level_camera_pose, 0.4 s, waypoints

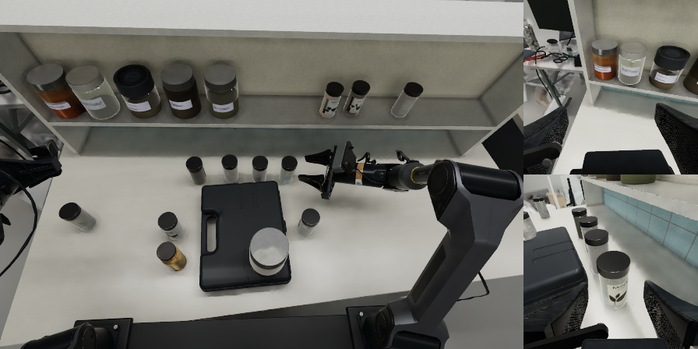R 145 608 389, -88 34 32, 34 0 94, 60. L -410 385 265, -27 41 87, 96 -1 29, 97. Camera 694, 3 86 52, 100 -3 0
R536652347412534532534500594060 L398596316473541587596499529097

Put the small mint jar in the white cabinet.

R523658351411534531533501594060 L398596316473541587596499529096
